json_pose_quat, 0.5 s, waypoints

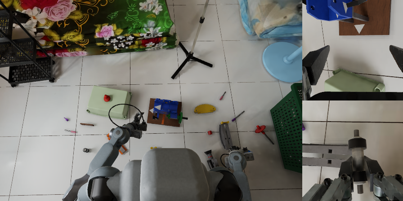R 180 -510 132, 29 -34 -90, -95 -19 -24, 17. L 381 102 189, 52 -38 -76, -80 10 -60, 85. Camera 59 51 1515, 32 0 -95, 0 -100 0
{"right": {"position": [0.180, -0.510, 0.132], "rotation": [0.034, 0.738, -0.635, 0.225], "gripper": 0.017}, "left": {"position": [0.381, 0.102, 0.189], "rotation": [0.094, -0.583, 0.736, -0.330], "gripper": 0.085}}

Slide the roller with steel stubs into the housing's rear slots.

{"right": {"position": [0.294, -0.370, 0.197], "rotation": [-0.049, 0.874, -0.436, 0.209], "gripper": 0.003}, "left": {"position": [0.380, 0.259, 0.187], "rotation": [0.096, -0.585, 0.736, -0.326]}}
